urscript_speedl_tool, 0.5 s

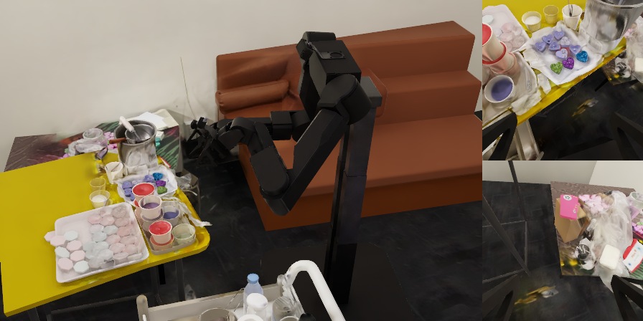R -208 1274 1950, -83 56 1, -7 -13 99, 99. L -128 1046 1559, -72 68 13, 17 0 98, 99. Base. Camera 1216, 0 56 83, 100 0 0

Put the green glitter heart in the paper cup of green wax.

speedl(in_tool([0.000, 0.000, 0.000, 0.00, 0.00, 0.00]), a=5) # right
rq_move(2) # right
speedl(in_tool([0.000, 0.000, 0.000, 0.00, 0.00, 0.00]), a=5) # left
rq_move(2) # left
set_base([0.019, 0.000, -0.012])
